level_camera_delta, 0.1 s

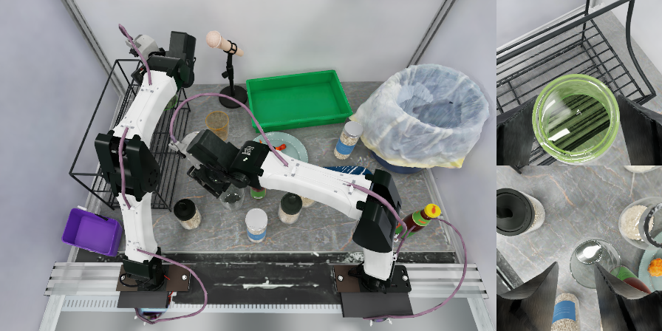R -113 675 338, -51 78 36, 53 -4 85, 36. L -303 608 635, -75 43 50, 54 -5 84, 74. Camera 860, -2 87 50, 100 3 0

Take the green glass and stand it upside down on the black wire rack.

R509528493496499491501 L481484494502491511459
